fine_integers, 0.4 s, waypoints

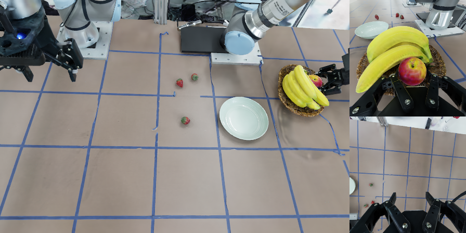R 537 -235 377, 5 -5 -100, 10 -99 5, 88. L 255 674 40, -15 -74 -66, -98 19 0, 72. Camera 869 13 802, -49 6 -87, 1 100 6
53740,-23486,37716,30872,1502,804,8759,25543,67444,4001,15213,-18441,6907,7233

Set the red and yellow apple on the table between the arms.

53740,-23486,37720,30872,1501,805,8760,25677,67931,4434,15189,-18466,6890,2753
